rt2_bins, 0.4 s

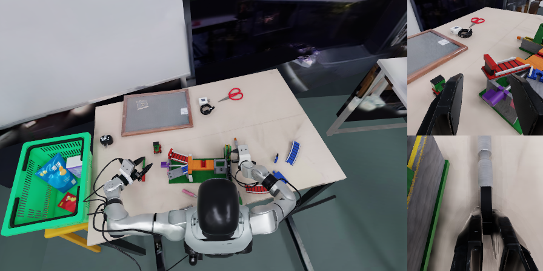R 359 -126 13, 70 10 -70, 14 -99 -1, 10. L 268 291 175, 74 -65 -17, -66 -75 1, 42. Camera -153 31 1095, 51 2 -86, -1 -100 -2

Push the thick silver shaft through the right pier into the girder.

0 126 125 143 127 128 128 255 130 108 127 145 137 106 85
